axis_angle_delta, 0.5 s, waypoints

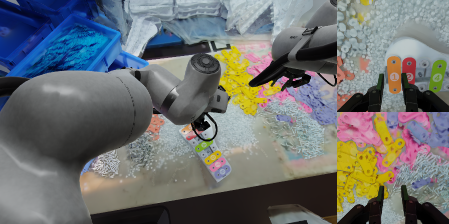R 532 -481 111, 0 0 -100, -66 -75 0, 35. L 452 -139 55, -1 -1 -100, -90 -44 1, 34. Camera 154 -2 790, 44 -7 -90, -16 -99 0

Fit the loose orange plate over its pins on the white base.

right position: 0.0 0.0 0.0; gripper: 3.5
left position: -0.5 0.2 0.1; rotation: 0.07 0.99 0.14 0.6; gripper: 3.4
